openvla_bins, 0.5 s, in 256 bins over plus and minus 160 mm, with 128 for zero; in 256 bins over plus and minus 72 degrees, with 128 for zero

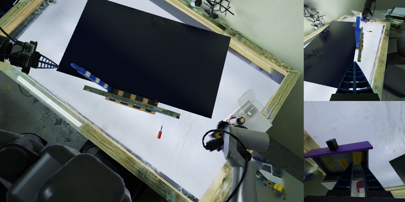R 338 147 908, 11 10 99, -52 -84 15, 22. L -385 -140 772, 82 23 52, -14 97 -21, 0. Camera 927, 4 -20 -98

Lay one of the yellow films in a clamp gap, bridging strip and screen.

115 116 84 128 127 125 0 128 128 128 128 128 128 0
